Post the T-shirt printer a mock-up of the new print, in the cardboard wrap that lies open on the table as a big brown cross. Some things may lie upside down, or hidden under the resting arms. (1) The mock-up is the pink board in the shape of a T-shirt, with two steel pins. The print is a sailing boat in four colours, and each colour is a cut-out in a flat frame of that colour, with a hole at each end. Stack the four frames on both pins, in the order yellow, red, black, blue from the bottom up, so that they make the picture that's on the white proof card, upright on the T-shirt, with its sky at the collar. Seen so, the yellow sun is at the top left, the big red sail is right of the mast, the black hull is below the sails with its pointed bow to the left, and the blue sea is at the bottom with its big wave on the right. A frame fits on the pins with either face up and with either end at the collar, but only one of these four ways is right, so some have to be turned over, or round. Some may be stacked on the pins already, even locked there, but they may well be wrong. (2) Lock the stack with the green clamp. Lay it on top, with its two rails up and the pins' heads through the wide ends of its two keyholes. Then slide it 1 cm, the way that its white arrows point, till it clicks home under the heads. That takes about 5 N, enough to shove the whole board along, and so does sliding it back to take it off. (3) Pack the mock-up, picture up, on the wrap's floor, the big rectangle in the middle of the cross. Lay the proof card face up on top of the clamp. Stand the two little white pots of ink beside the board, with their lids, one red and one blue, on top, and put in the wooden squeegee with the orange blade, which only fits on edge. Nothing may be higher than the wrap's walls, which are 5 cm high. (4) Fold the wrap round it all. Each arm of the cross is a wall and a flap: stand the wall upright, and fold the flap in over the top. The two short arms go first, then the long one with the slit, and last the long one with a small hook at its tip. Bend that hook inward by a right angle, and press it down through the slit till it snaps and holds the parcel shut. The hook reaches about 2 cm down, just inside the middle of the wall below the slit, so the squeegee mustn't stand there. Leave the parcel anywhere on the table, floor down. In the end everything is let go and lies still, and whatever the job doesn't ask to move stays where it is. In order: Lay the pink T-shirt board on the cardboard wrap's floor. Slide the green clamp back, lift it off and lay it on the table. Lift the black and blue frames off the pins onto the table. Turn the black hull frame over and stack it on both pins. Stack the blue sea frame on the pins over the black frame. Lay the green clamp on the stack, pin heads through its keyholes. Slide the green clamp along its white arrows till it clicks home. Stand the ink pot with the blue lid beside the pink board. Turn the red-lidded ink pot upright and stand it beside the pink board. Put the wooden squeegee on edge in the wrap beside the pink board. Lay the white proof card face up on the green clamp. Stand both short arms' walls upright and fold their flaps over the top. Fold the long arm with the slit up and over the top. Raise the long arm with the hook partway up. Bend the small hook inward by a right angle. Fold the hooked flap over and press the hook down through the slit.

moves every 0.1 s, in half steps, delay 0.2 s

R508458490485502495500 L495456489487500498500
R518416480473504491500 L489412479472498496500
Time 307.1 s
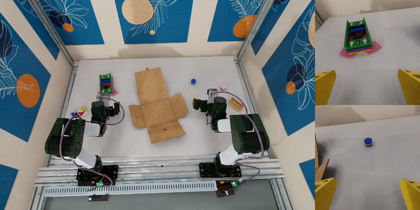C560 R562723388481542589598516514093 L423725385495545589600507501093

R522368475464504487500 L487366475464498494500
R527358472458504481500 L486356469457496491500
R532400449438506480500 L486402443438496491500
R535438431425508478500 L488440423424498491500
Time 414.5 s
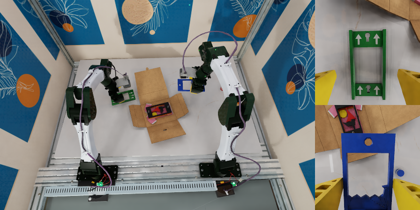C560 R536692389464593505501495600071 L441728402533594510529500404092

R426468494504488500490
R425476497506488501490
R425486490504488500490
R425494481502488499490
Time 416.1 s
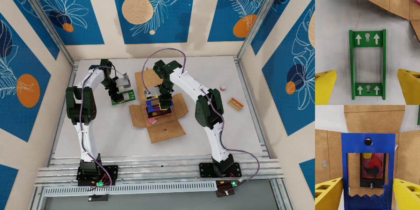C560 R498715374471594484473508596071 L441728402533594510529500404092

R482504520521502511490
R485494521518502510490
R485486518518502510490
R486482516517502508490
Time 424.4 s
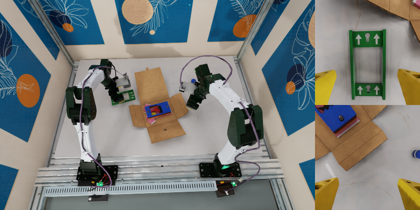C560 R545711381477593527540484590087 L441728402533594510529500404092

R542472519521522499500
R539470518520520497500
R535470518520518497500
R530472519520516497500
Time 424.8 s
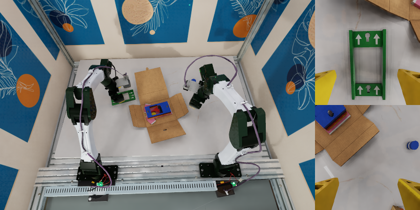C560 R549710382479593531546482587087 L441728402533594510529500404092

R531472516520516497500
R531472516518516498500
R528472515518516498500
R524472516518512498500
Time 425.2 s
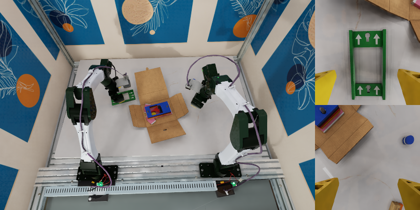C560 R551710382480592533550481584087 L441728402533594510529500404092

R518474515518510498500
R515474512518508498500
R515476512518508498500
R515476512515508498500
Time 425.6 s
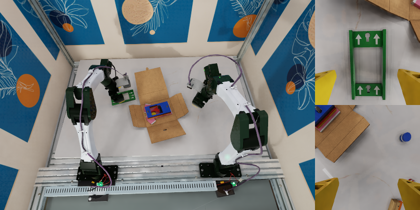C560 R553709383481592534552480583087 L441728402533594510529500404092

R513476513515508498500
R511478514515506498500
R506486510511504498500
R504496507
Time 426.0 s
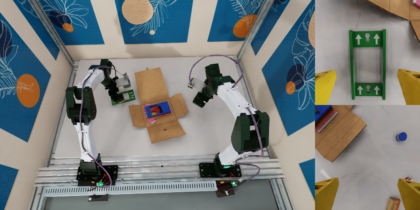C560 R554707383482591538553477581087 L441728402533594510529500404092

hold
hold
hold
R501504497
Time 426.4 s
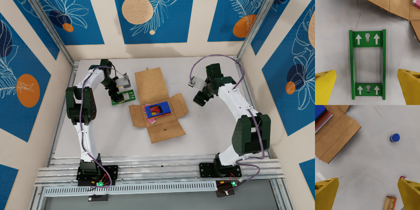C560 R554706385483589542554473579087 L441728402533594510529500404092

R501504497
R499504498
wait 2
L500514500497498499500
L502526499
L502528499
L501536497
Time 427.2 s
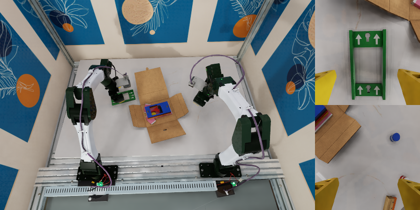C560 R555706384483589542554473579087 L441728402533594511529501404092

L500538500
L500538500
L500538500
L502540499
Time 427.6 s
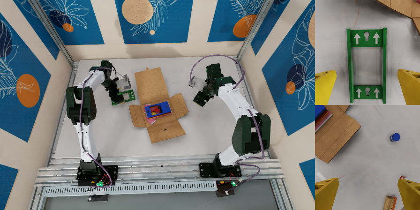C560 R555706384483589542554473579087 L441731401533594511529501404092

L501540497493498500500
L501544497493498500500
L500548496493498500500
L500548493491498501500
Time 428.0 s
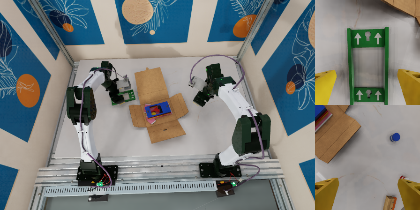C560 R555706384483589542554473579087 L441732402533594512529502404092

L500544493491498501500
L500540496491498501500
L499540494491498501500
L499540494488498500500
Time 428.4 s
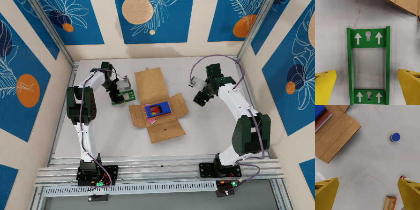C560 R555706384483589542554473579087 L441733402533594513529503404092

L499540491488498500500
L499538491491498501500
L500528496493498500500
L499514498
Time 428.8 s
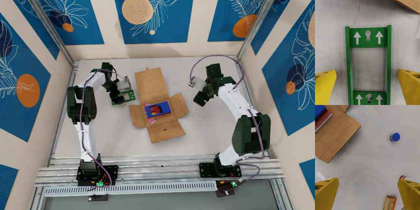C560 R555706384483589542554473579087 L441736402533594510529500404092

L500504500
hold
L502496503
L499496503
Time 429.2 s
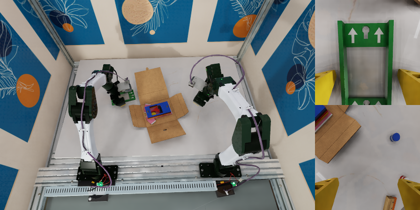C560 R555706384483589542554473579087 L441738401533594509530499405092

L499496503
L499496503
L501496502
L502496503
L501496502
L501496502
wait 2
L501496502500500500468
L501498502500500500468
L500498500500500500483
L499502498500500500490
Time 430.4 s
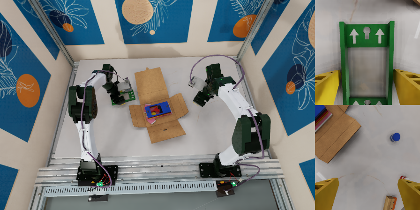C560 R555706384483589542554473579087 L441737402533594510530500405072

L498502497500500500490
L501502497500500500490
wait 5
L500454496
L500406496
L506362491
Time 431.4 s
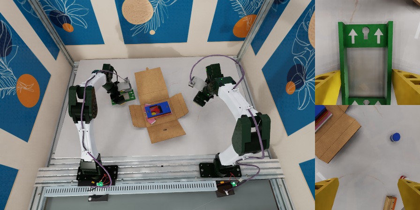C560 R555706384483589542554473579087 L441738402533594510530499405072

L515330491503502501490
L512360481
L521364466
L527368453492502503490
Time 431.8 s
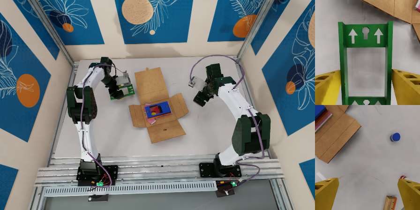C560 R555706384483589542554473579087 L442721405533594513530502405072

L546356448492502503490
L559350443
L565386429490500504490
L563420423489498505490
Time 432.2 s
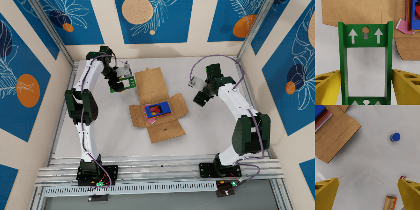C560 R555706384483589542554473579087 L450701403534593513528504404072

L558444426488496507490
L558454434495494508490
L560458442503494508490
L561466446506494506490
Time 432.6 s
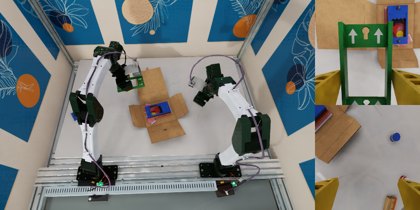C560 R555706384483589542554473579087 L461696395535594507526497403072

L560484456508494505490
L558502469512492504490
L559512478514492503490
L536498494517492501490
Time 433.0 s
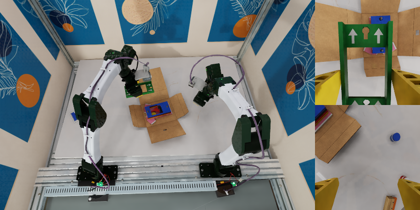C560 R555706384483589542554473579087 L475697384533595501525492403072

L537496503521492499490
L539502502521492499490
L548514494521494499490
L541502498520496497490
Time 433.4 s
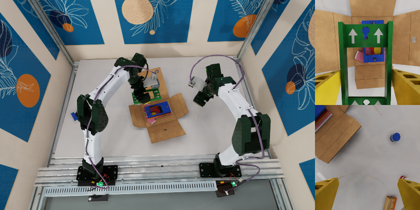C560 R555706384483589542554473579087 L482704380532595501526492404072

L542504500520496497490
L542508507521494496490
L546520502520494497490
L537506503520494497490
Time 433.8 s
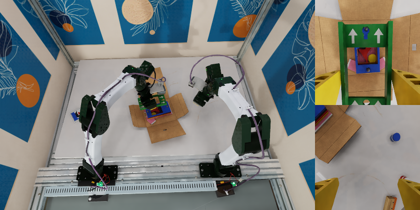C560 R555706384483589542554473579087 L490711376532595501526493404072

L526510512518496496490
L512514523518494496490
L506520525518494498490
L506516525518496498490
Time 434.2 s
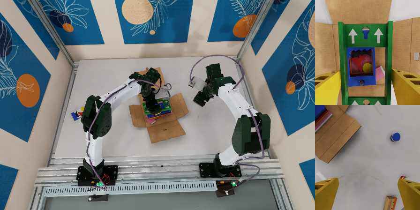C560 R555706384483589541554473579087 L495719372532595502525493404072

L505510527518496498490
L504510526516496499490
L502502522514496500490
L501502521514496500490
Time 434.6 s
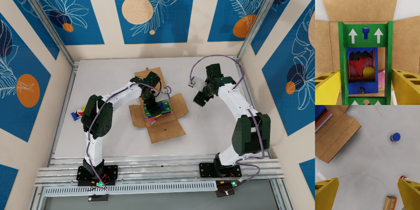C560 R555706384483589541554473579087 L495723373533594504526494404072

L500504519513498502490
L499508517511498503490
L500508519511498503490
L500512519511498503490
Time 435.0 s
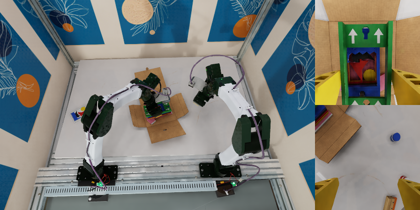C560 R555706384483589541554473579087 L495725373534594505527495404072

L499510517509498504490
L498508515509498504490
L498504515509498504490
L498504515509498504490
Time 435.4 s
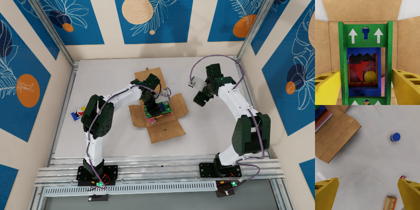C560 R555706384483589541554473579087 L496726374535594506527496404072

L498502515508498505490
L498502515508498505490
L497502511507498503490
L499502510507498503490
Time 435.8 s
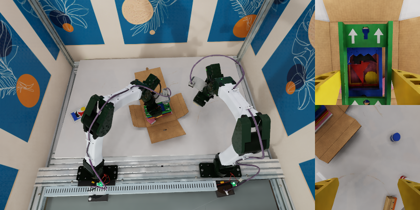C560 R555706384483589541554473579087 L495727374534594507527498404072

L500502507
hold
hold
L501502497
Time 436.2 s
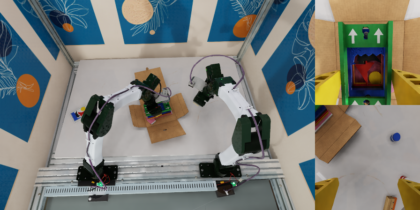C560 R555706384483589541554473579087 L495727376533594511528501404072

L501502497
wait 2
L499494498
L497486502502500499490
L491488501500498500490
L486490500497498499490
L486490500
L487492498
L489492497
L489492497
L489492497
L489492497
L489492497
L491492496
L495490496
L500490496
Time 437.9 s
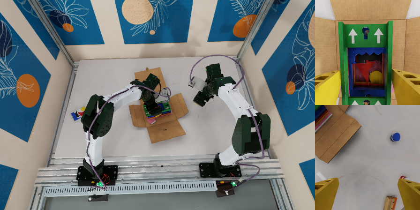C560 R555706384483589541554473579087 L494727376532594511529501404072

L501488497
L501488497
L502488499
L503488501
